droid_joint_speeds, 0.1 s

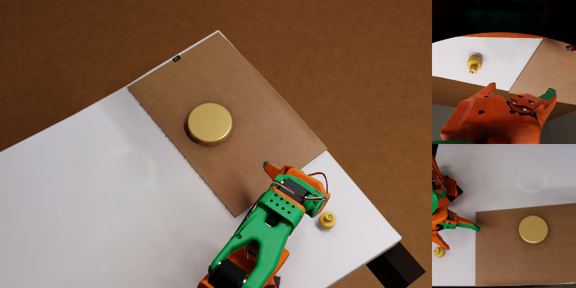R joints 24 -56 67 49 94, 150 -60 54, 44 -19 -87, 39 92 -1, 75. Camera -204 3 859, 44 9 -89, 21 -98 0

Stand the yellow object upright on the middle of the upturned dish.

[0.67, -0.19, 0.18, -0.06, 0.01, 0.60]
